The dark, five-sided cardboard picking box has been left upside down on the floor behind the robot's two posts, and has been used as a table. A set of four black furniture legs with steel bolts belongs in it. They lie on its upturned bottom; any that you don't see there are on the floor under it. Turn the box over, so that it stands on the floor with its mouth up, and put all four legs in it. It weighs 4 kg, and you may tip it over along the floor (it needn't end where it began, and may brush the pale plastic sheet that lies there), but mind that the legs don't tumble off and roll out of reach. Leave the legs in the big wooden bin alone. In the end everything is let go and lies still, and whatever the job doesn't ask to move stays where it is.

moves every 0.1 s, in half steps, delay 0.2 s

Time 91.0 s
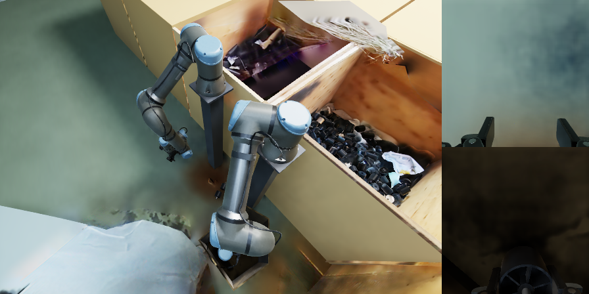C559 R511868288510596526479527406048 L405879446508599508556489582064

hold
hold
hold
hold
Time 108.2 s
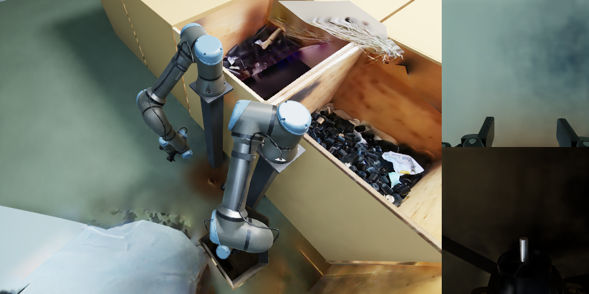C559 R530868308534580549406533511049 L405879446508599508556489582064

hold
hold
hold
hold
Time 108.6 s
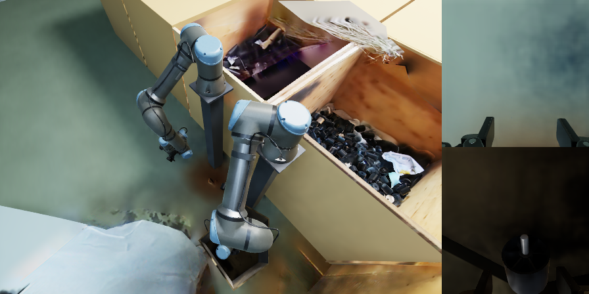C559 R530869308534580549406533511064 L405879446508599508556489582064

hold
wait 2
R494484491
R489470483
R480432471498498501512
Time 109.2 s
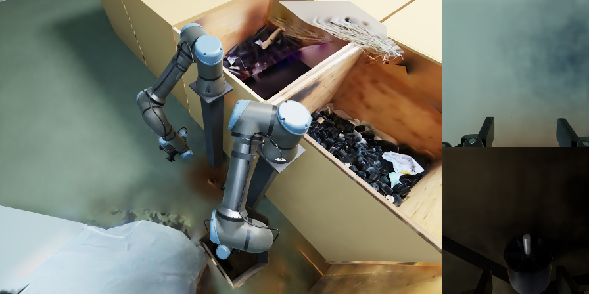C559 R530868308534580549406533511064 L405879446508599508556489582064

R477404468497498499512
R474382474495496498512
R472382477493494498500
R471380486489492500500
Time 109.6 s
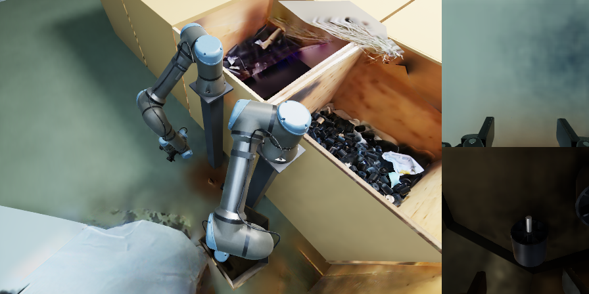C559 R527856305534580549406534510075 L405879446508599508556489582064

R471380486489492500500
R471380486488492498500
R471382486490492497500
R470380488490492497500
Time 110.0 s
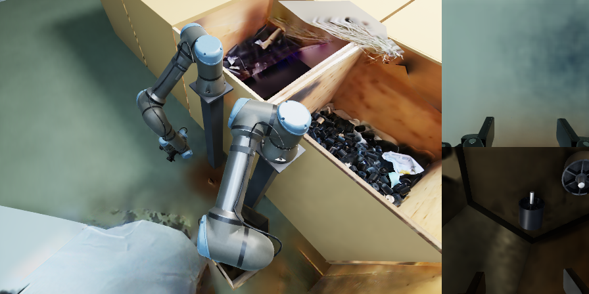C559 R522834303533582546406535504076 L405879446508599508556489582064

R470380488491492499500
R470380488489492500500
R470382488489492500500
R468382491489492500500
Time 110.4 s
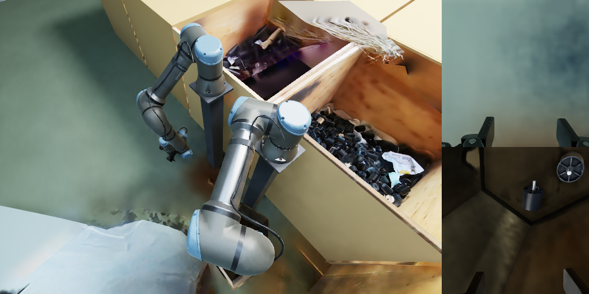C559 R517812301532584544407536497076 L405879446508599508556489582064

R468380491491492499500
R467380492491492499500
R467380492491492499500
R467380494492490501500
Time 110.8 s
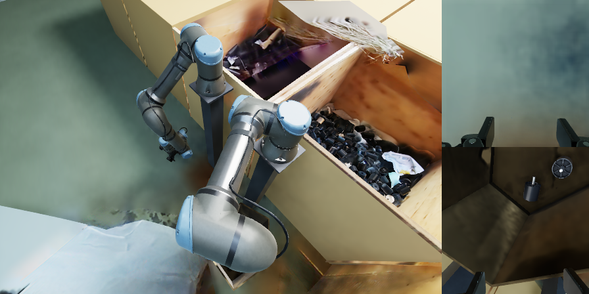C559 R512791300530587540407536490076 L405879446508599508556489582064

R468380495492490501500
R479424495494494500500
R490468497
hold
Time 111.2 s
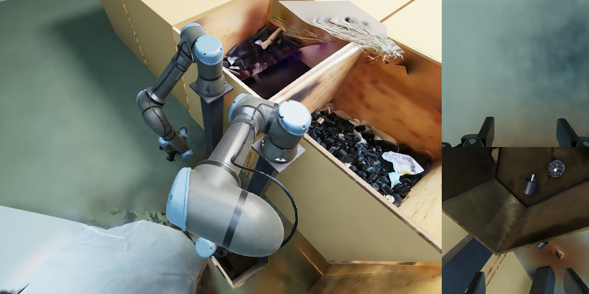C559 R506770299527588538408536483076 L405879446508599508556489582064

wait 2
R494508500
R478528500498504501500
R453560501496508501500
R428592509494514502500
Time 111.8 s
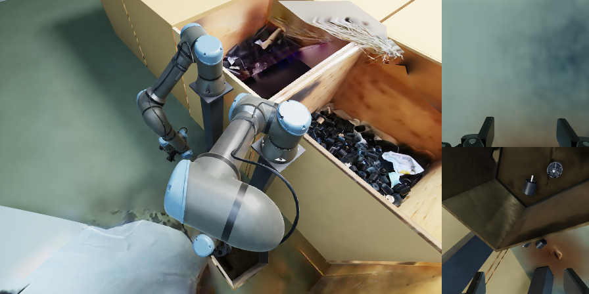C559 R505768299528589537408536483076 L405879446508599508556489582064

R408624523492516501500
R395650544490520502500
R387674568489522504500
R390692597490524506500
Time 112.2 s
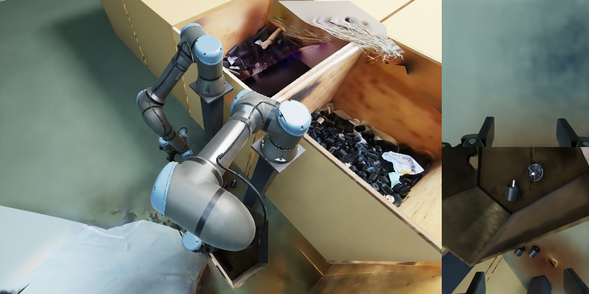C559 R492786302530590531407534489076 L405879446508599508556489582064

R400708628490526506500
R422716656490528506500
R448718678490528508500
R481714692493528509500
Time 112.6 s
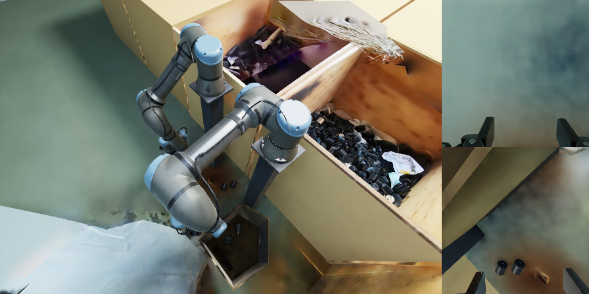C559 R473821320531593520405531502076 L405879446508599508556489582064

R516706698493526509500
R550690693493526509500
R578672682495526509500
R601650662497524510500
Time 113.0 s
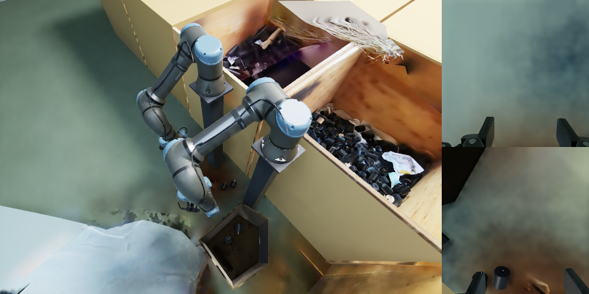C559 R470860355528596509405526517076 L405879446508599508556489582064

R610628637499522509500
R612602609498518507500
R599578581500516506500
R578554557500510504500
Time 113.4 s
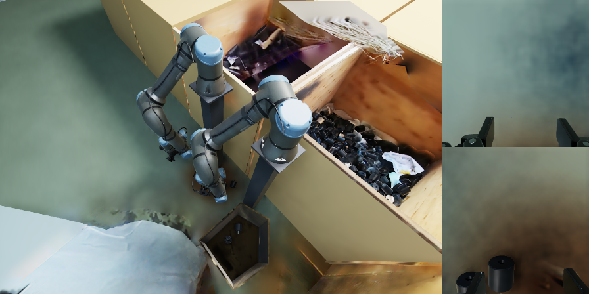C559 R488887383523597504407521530076 L405879446508599508556489582064

R549532532501506504500
R520514513
R503504503
hold
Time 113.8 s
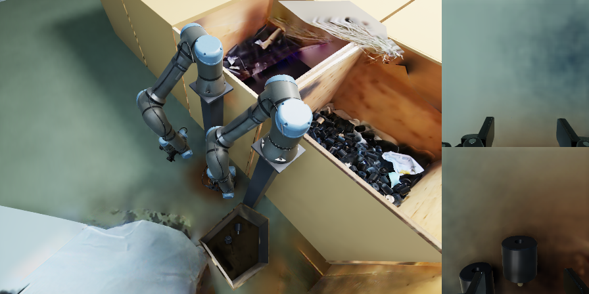C559 R502896393521598502409519536076 L405879446508599508556489582064

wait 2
R501510502
R505520502
R510528503
R510530503497498499500
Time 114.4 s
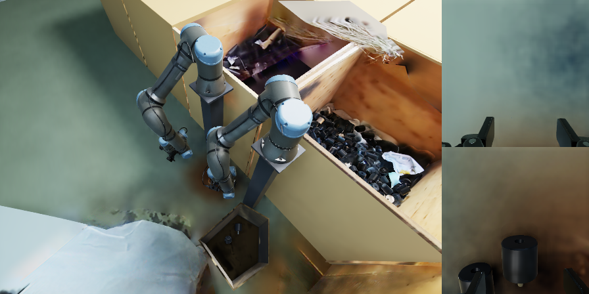C559 R502897393521598502409519536076 L405879446508599508556489582064

R509530501
R509530501
R509528501
R506528500
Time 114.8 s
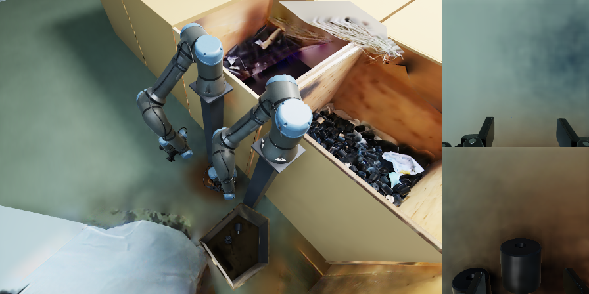C559 R503903394521598502409519536076 L405879446508599508556489582064

R506528500
R506530500
R504524500
R504518500
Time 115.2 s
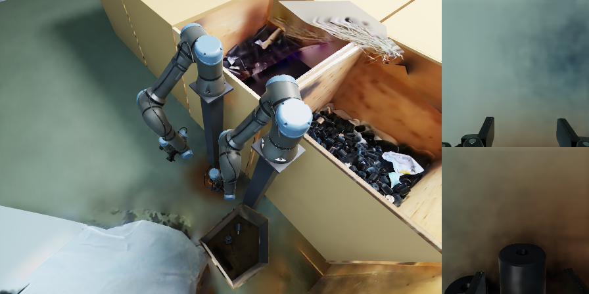C559 R505908394521598501409519536076 L405879446508599508556489582064

R504508500
R502506499
hold
R500500500
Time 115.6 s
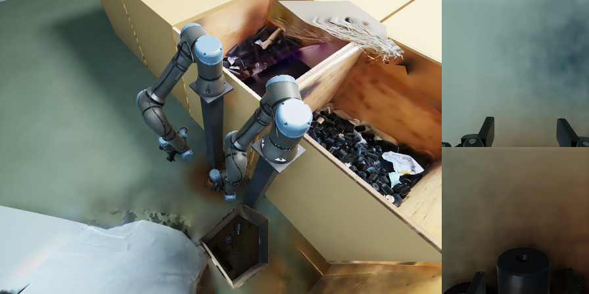C559 R505911394521598501409519536076 L405879446508599508556489582064

R500498500500500500460
R500496500500500500460
R494496500501500502460
R497496499500500500460
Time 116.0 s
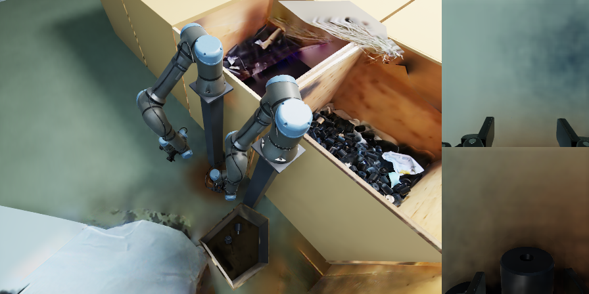C559 R506911394522598501409520536069 L405879446508599508556489582064

R497498499500500500460
R497498499500500500460
R496480500500500500460
R491462499
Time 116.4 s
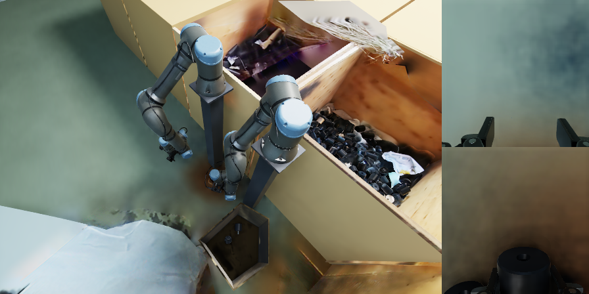C559 R506910394521598502409519536047 L405879446508599508556489582064

R481424497500496500490
R474400493499492503490
R466384485496482501490
R455388479494476502490
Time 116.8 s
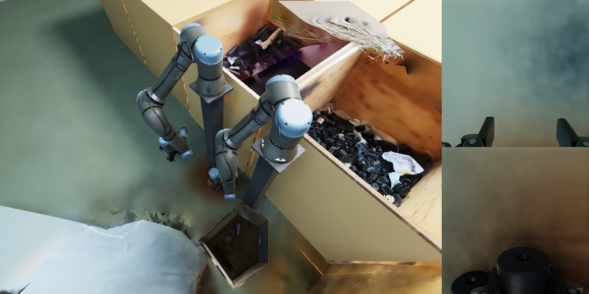C559 R504902393521598502408519535047 L405879446508599508556489582064

R453390473493472503490
R452390472493472505490
R471430481496482501490
R484470491498492501490
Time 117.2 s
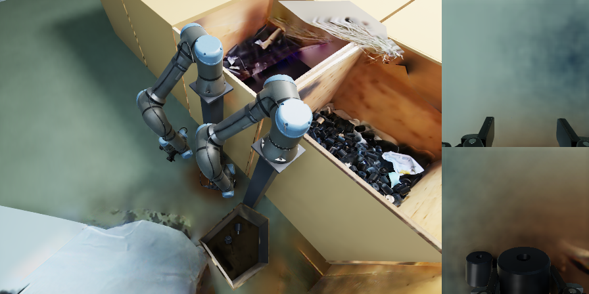C559 R497881390519598501404519520047 L405879446508599508556489582064

hold
hold
hold
hold
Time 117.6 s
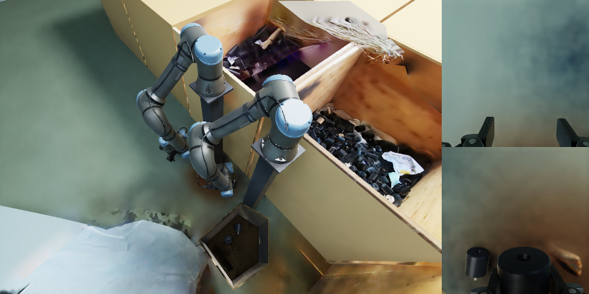C559 R494875388519598501403518514047 L405879446508599508556489582064

R495494493500494500490
R476472473498480501490
R449440441496460501490
R423406403493438505490
R418378369490420506490
R427350337487404505490
R444328314489394504490
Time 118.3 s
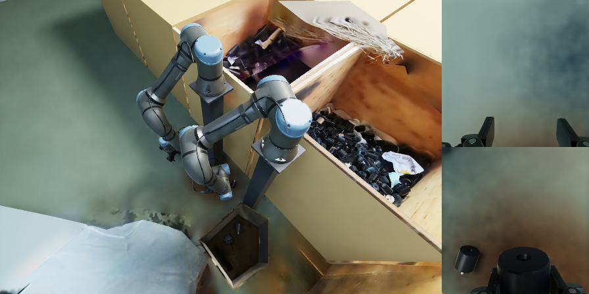C559 R485863376517599503402517486047 L405879446508599508556489582064

R472310298489386504490
R505298296489384504490
R539294304488384503490
R566298324487388501490
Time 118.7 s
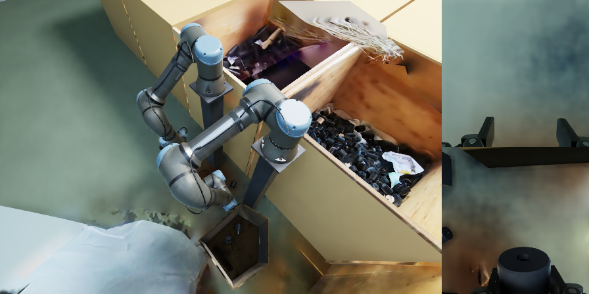C559 R477832343511599505432511427047 L405879446508599508556489582064

R583310351487394501490
R589330383490406502490
R584356413492422501490
R567392441494442500490
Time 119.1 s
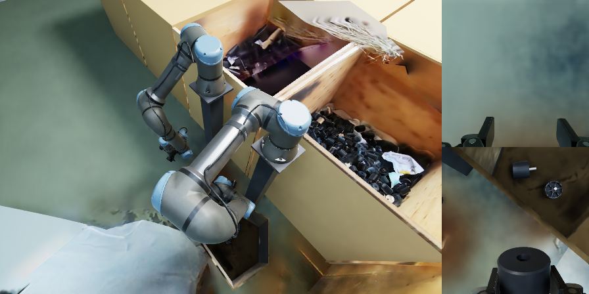C559 R488796312507600504495504400047 L405879446508599508556489582064

R542432466496464500490
R520470486498484501490
R505492496
hold
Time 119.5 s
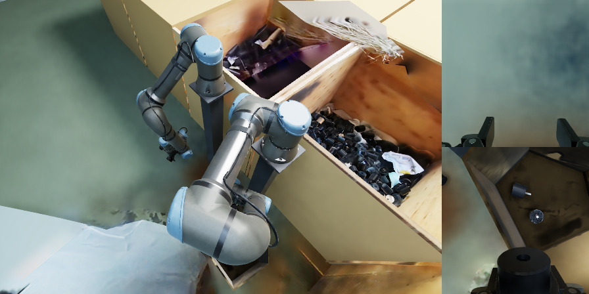C559 R500778302506600502529500404047 L405879446508599508556489582064

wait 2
R500506496
R500526483
R499556464499498498490
R502586450499496498490
R505610436499494496490
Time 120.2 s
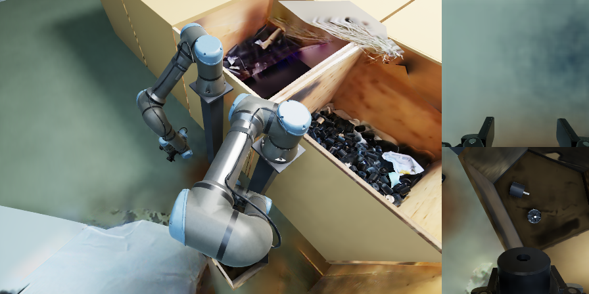C559 R500780300505600502530500405047 L405879446508599508556489582064

R510630427497494497490
R512644422496494495490
R519654424496492495490
R523658427498492494490
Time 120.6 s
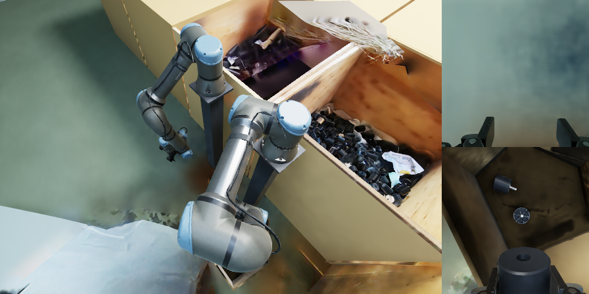C559 R500800288507600500533498406047 L405879446508599508556489582064

R529658431498492494490
R531654438498494494490
R534646446496492495490
R534634456498492494490
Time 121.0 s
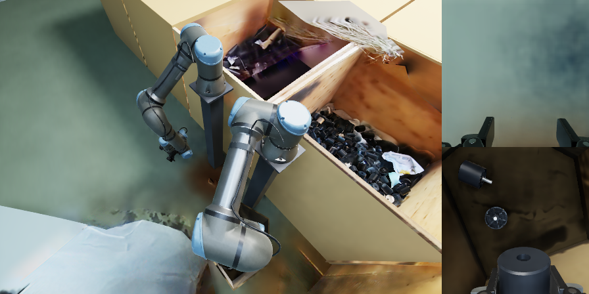C559 R504829274510599498537495407047 L405879446508599508556489582064

R534618465498492494490
R533602474498494494490
R528582483
R522560491
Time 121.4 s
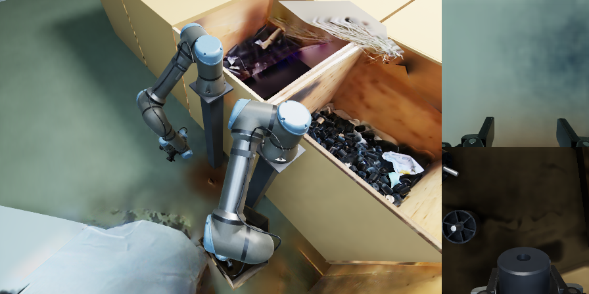C559 R510852265513599497542491409047 L405879446508599508556489582064

R514536497499498498490
R509516501
R503506503
R500502504
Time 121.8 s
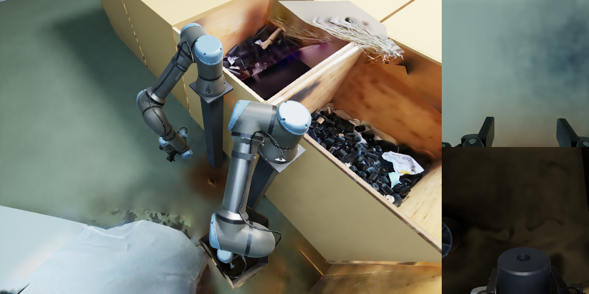C559 R514862263514599496543490410047 L405879446508599508556489582064

R500502504
R500502504
hold
hold
hold
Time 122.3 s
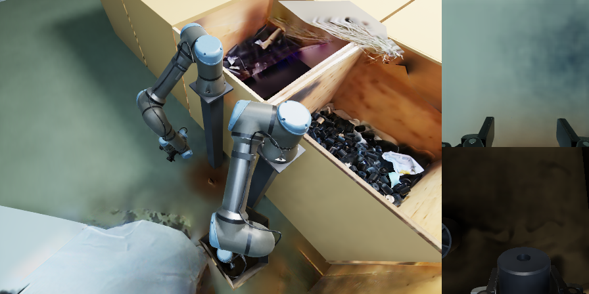C559 R514862263515599496543490410047 L405879446508599508556489582064

hold
R500512500
R500524500503500501490
R501532502
R501530502
R503524501
R502518499
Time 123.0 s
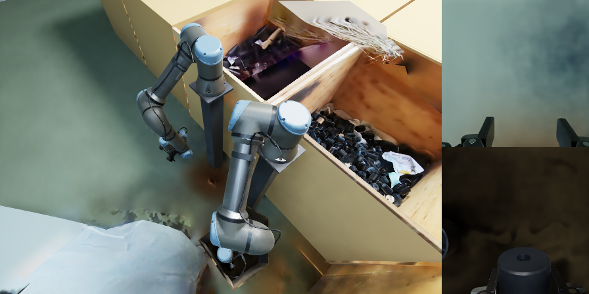C559 R514866263515599497543491410047 L405879446508599508556489582064

R502512499
R500510500
R500506500500500500517
R500502500500500500517
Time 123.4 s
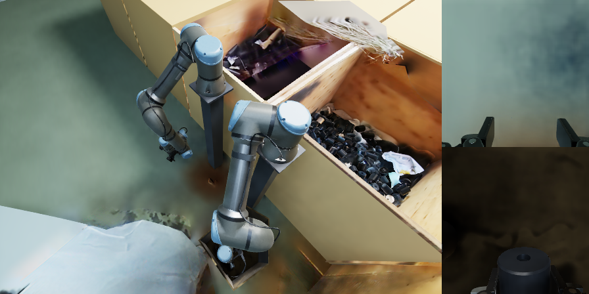C559 R514869263515599497543491410047 L405879446508599508556489582064

R500500500500500500517
R500500500500500500514
hold
hold
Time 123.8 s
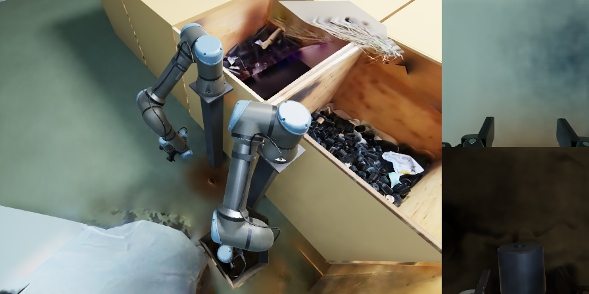C559 R514870263515599497543491410064 L405879446508599508556489582064

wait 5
R498476501
R494454500
R486412503500502500512
R482390503500504500512
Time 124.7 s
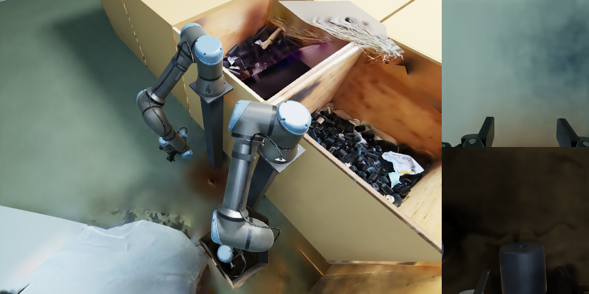C559 R514868264515599497543491410064 L405879446508599508556489582064

R475374514500508500512
R470378516500512500500
R466378522500514500500
R466380522502514499500
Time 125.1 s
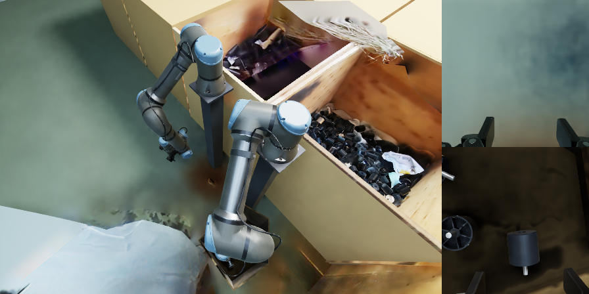C559 R511849266515599497540491409076 L405879446508599508556489582064

R466378524502512499500
R466380524500514500500
R469378525501514502500
R469380525501514502500
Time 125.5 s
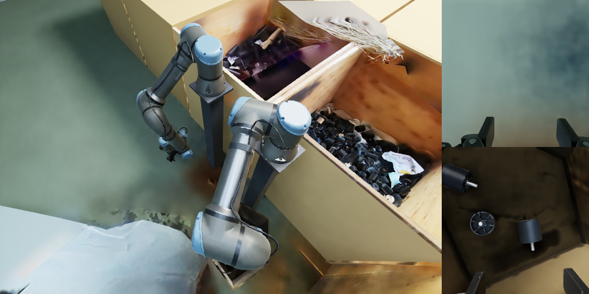C559 R505827271515599497532492406076 L405879446508599508556489582064

R470378527503512501500
R470378527500514500500
R471378529500514500500
R471380529500514500500
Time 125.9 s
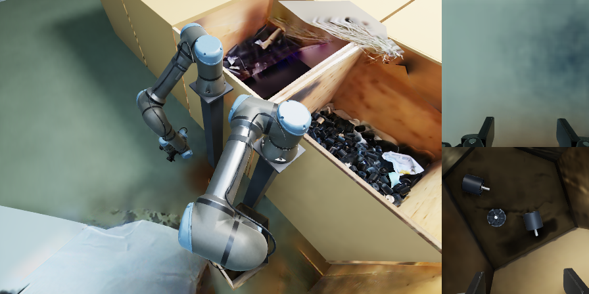C559 R499806276514599497524494403076 L405879446508599508556489582064

R472378528502512499500
R473378530502514499500
R483422517500508500500
R492466507
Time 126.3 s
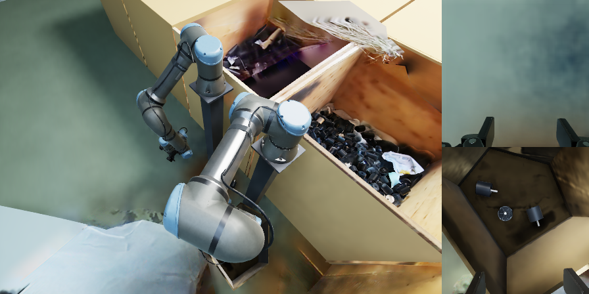C559 R494784282514599497516494401076 L405879446508599508556489582064

hold
hold
hold
R493508505502504499500
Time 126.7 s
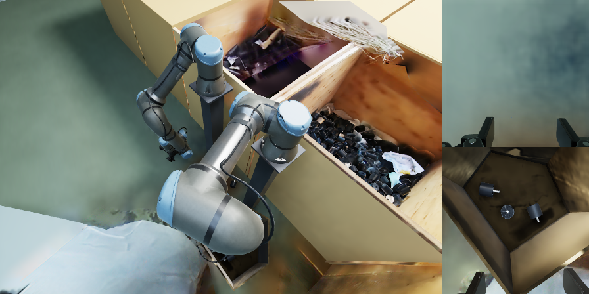C559 R493777284514599496513494401076 L405879446508599508556489582064

R472532517504514500500
R442570542506532500500
R415610572508548499500
R398644607510562498500
R395672643512572497500
R406694681514584497500
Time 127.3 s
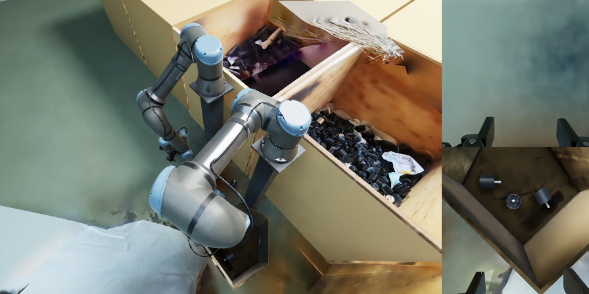C559 R482791292514599497492498400076 L405879446508599508556489582064

R429710717515592494500
R464638648509560496500
R490640661509562496500
R521662690511572496500
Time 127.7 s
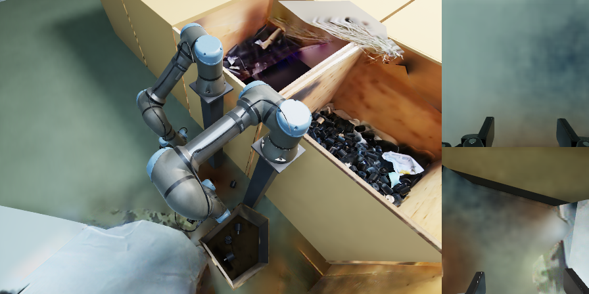C559 R466825324515599497444506417076 L405879446508599508556489582064

R520642671511564496500
R554636664510562494500
R587644672510570492500
R579626652509564494500
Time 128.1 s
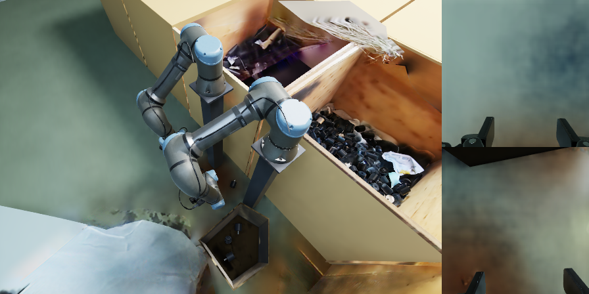C559 R468850353516599498417512445076 L405879446508599508556489582064

R602612627509558494500
R629614621510562492500
R679644644511582489500
R679614604509570490500
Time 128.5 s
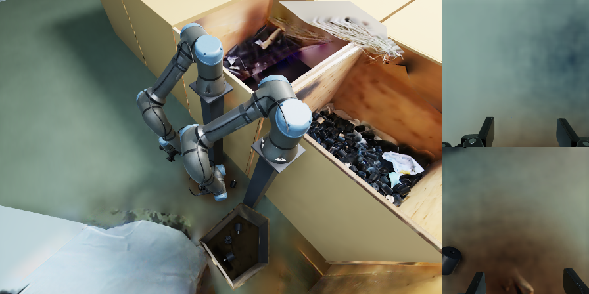C559 R484873379519598496403518482076 L405879446508599508556489582064

R656588569508558493500
R622562542506542493500
R577538521503526497500
R535516508501512497500
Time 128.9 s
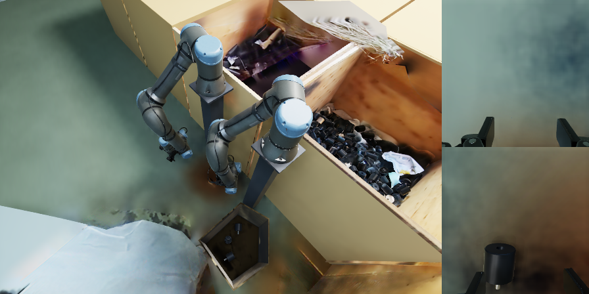C559 R514893398522597493406523525076 L405879446508599508556489582064

R509504501
hold
hold
hold
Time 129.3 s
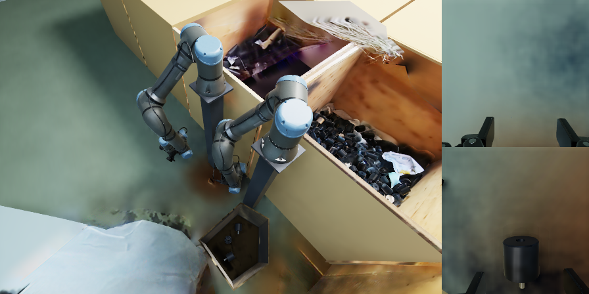C559 R522897399523597492409524533076 L405879446508599508556489582064

hold
R501510502
R503520501501498502500
R507528502
R513530499
R510530498
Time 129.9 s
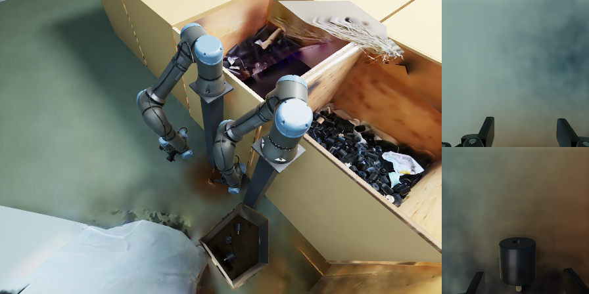C559 R521899400522597492408523533076 L405879446508599508556489582064

R512530497
R512528497
R512528497
R510528498
